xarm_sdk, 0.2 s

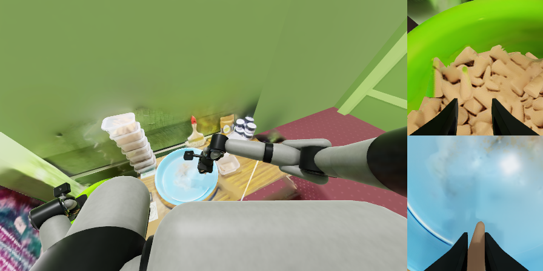R 398 76 411, -4 30 -95, 99 -13 -8, 14. L 246 599 378, 39 33 -86, 64 -77 0, 28. Base. Camera 64 59 1003, 71 1 -71, 0 -100 -1
right.set_servo_cartesian([398.5, 75.7, 410.9, -175.0, -16.9, 81.3])
right.set_gripper_position(130)
left.set_servo_cartesian([246.4, 599.5, 378.3, 180.0, -30.5, 40.0])
left.set_gripper_position(266)
base.move(0.0, 0.0, 0.0)

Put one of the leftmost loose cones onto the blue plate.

right.set_servo_cartesian([413.0, 54.4, 412.5, -176.4, -16.1, 85.4])
right.set_gripper_position(111)
left.set_servo_cartesian([243.9, 598.9, 372.1, 179.9, -30.7, 40.1])
left.set_gripper_position(272)
base.move(-0.3, 0.0, 0.0)
